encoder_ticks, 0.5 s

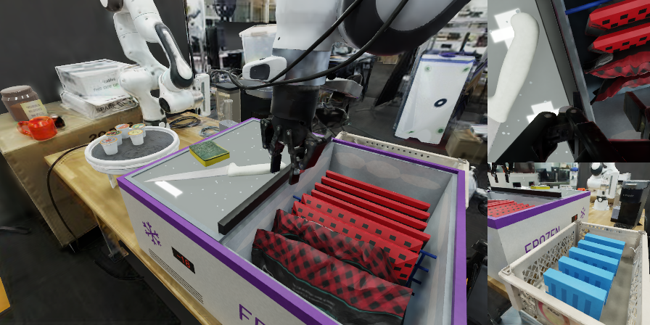R joints -16 16 51 -111 -11 123 -49, 513 328 305, 0 6 -100, -100 6 1, 47. Camera 258 629 553, 68 -53 -50, -62 -78 -1
1870,2234,2624,790,1922,3449,1494,47

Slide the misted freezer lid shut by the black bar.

1919,2339,2599,880,1807,3401,1371,47
